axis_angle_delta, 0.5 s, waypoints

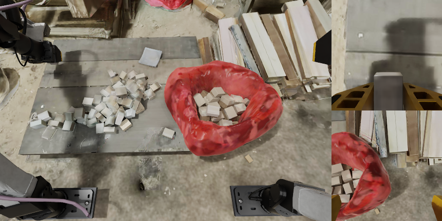R 276 -352 307, 49 1 -87, 1 -100 -1, 94. L 481 412 68, 44 4 -90, 8 -100 -1, 26. Camera 52 0 548, 40 -1 -91, -1 -100 1

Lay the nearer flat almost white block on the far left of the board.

right position: 0.0 0.0 0.0; rotation: -0.17 -0.98 0.13 0.1
left position: 8.8 -0.4 0.0; rotation: 0.35 -0.43 0.83 2.3; gripper: 1.4
